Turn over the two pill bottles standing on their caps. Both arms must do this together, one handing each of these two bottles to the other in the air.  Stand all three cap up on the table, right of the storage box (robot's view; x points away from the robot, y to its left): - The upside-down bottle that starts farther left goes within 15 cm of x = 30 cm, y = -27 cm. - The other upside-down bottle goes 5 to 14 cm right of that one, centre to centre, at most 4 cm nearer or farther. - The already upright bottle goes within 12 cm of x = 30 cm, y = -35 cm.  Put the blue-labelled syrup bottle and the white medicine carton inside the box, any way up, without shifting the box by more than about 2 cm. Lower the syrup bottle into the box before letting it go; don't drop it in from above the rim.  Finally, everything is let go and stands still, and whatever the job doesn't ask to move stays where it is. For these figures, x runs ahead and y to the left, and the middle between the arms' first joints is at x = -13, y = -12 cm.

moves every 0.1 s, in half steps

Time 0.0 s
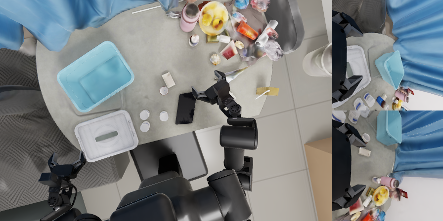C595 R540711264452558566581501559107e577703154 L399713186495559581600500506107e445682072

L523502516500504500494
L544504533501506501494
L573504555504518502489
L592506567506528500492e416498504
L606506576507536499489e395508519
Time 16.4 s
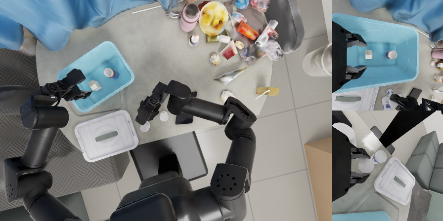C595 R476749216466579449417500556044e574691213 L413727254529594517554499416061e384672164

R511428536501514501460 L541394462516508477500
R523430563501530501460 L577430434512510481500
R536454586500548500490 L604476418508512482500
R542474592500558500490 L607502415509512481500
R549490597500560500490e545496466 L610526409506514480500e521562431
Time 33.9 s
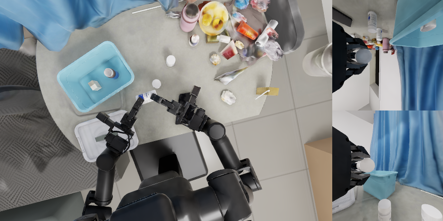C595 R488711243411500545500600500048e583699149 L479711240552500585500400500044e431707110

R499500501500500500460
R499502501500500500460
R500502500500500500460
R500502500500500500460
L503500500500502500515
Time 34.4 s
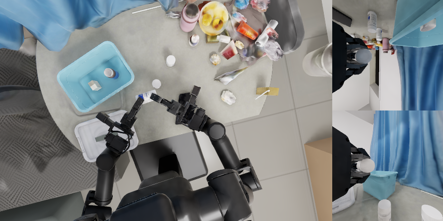C595 R488711243411500545500600500044e583699149 L479711240552500585500400500044e431708110

L501500501500502500515
L500500500500500500513
L499504499
L499504499
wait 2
R522500509505498493490 L478502493
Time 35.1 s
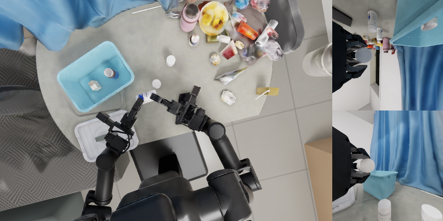C595 R488711243411500545500600500044e584699150 L478710240553500585500400500058e430707110

R546502517506498486490 L457502486
R557508529514496468490 L448504485
R551514529523494454490 L454504486
R544514536527494450490 L473502492
R537520537526492449490 L490502498
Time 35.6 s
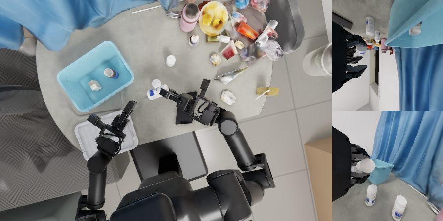C595 R500716250413525542534593516044e594694158 L469711237552500585500400500058e424705107

R533520538526492449490
R532520541527492450490
R528524539527492450490
R528526539527492450490
R523530531526490451490
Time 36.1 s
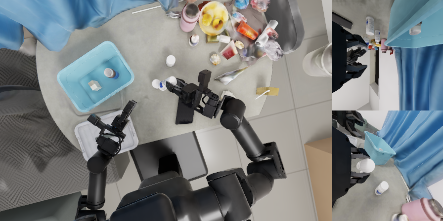C595 R509725260428552546569561539044e601690170 L469711237552500585500400500058e424705107

R522534529525492450490e503496541
R515540522525492450490e496502537
R511540520524492453490
R507546513523490451490
R503548509525490450490
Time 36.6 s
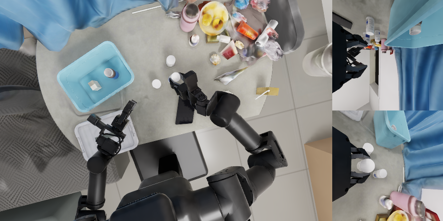C595 R514737265455569556584512552044e600689179 L469711237552500585500400500058e424705107

R496552501517494468490
R492556497508496485490
R499550499502498493490
R497536500
R500516503
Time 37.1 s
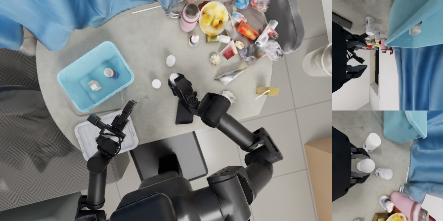C595 R513748265461571559583499555044e598691181 L469711237552500585500400500058e424705107

R500504500
Re496506493
Re496506493
hold
hold
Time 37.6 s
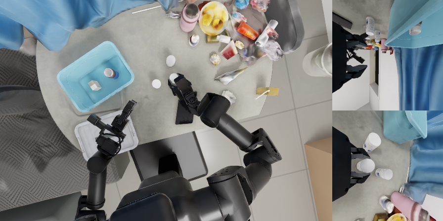C595 R513749266461571559583500555044e597692181 L469711237552500585500400500058e424705107

hold
R500502500500500500524
R500500500500500500524
R500500500500500500521
R500500500500500500506
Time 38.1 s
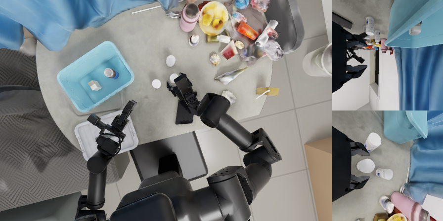C595 R513749265461571559583499555066e597692180 L469711237552500585500400500058e424705107

hold
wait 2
R503476497
R505452493
R513424488506502503500
R519412479508500506500
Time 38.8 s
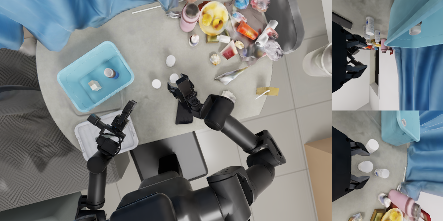C595 R514738263460570560584501555066e601689178 L469711237552500585500400500058e424705107

R527422467511500506505
R531432460513500505505e539462439
R528452460507500502508e529468443
R522462468506502503506
R512480483
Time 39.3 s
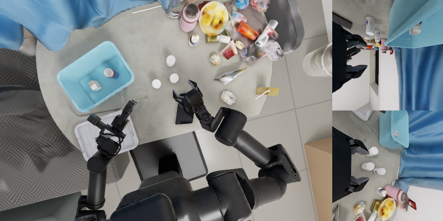C595 R520724254458563565584500555075e608681168 L469711237552500585500400500058e424705107

R505496493
hold
R501496501
hold
hold
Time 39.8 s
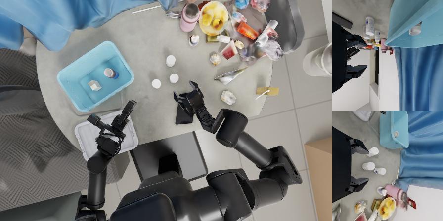C595 R521724254458563565584500555075e609680166 L469711237552500585500400500058e424705107

hold
hold
hold
hold
hold
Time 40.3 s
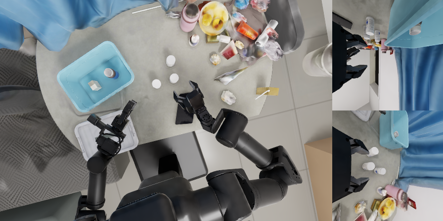C595 R521724254458563565584500555075e609680166 L469711237552500585500400500058e424705107

hold
hold
hold
hold
hold
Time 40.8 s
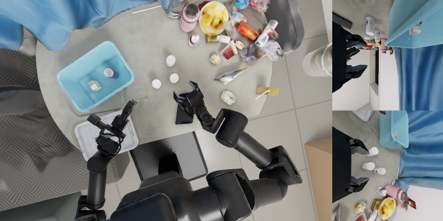C595 R521724254458563565584500555075e609680166 L469711237552500585500400500058e424705107

done
